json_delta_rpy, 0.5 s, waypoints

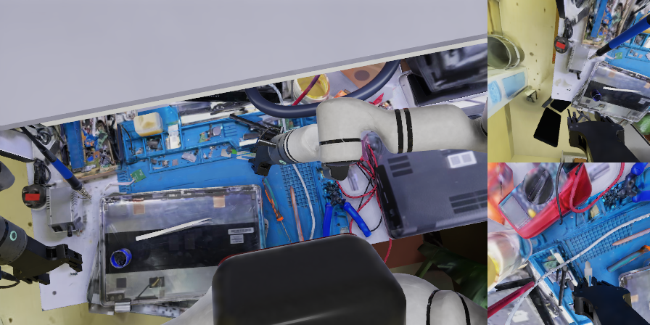R 287 -31 15, 15 31 -94, -92 39 -1, 17. L 134 344 156, -38 -6 -92, 18 -98 -1, 53. Camera 147 22 850, 15 -3 -99, -19 -98 0

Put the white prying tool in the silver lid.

{"right": {"position": {"x": 0.4, "y": -1.2, "z": 6.7}, "rotation": {"roll": -0.4, "pitch": -0.9, "yaw": -0.5}, "grip": 0.16}, "left": {"position": {"x": 0.0, "y": -0.1, "z": -0.2}, "rotation": {"roll": 0.1, "pitch": 0.0, "yaw": 0.0}, "grip": 0.84}}
